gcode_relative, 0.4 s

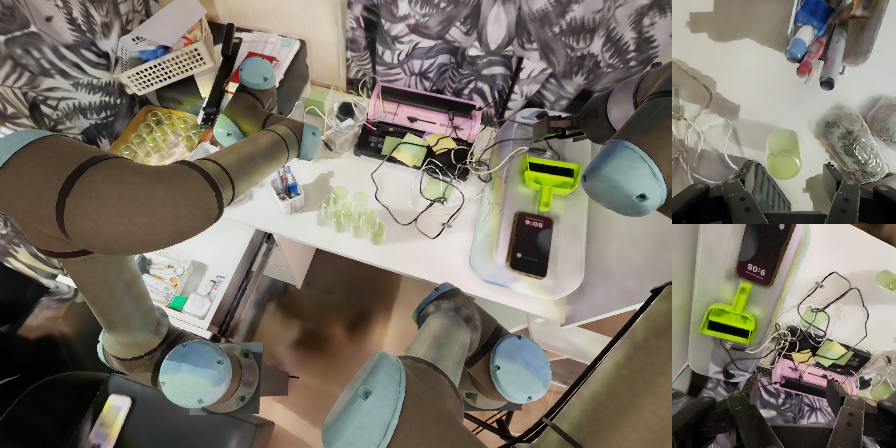R 374 -368 431, 47 -1 -88, -1 100 -2, 67. L 631 238 102, 16 14 -98, -64 77 0, 67. Camera -38 26 937, 44 1 -90, -1 -100 -2

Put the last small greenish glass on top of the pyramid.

T1 G91 G1 X0.0 Y0.0 Z0.0 A0.0 B0.0 C0.0 S66.5
T2 G91 G1 X2.0 Y0.6 Z-7.9 A0.1 B0.1 C0.1 S66.3
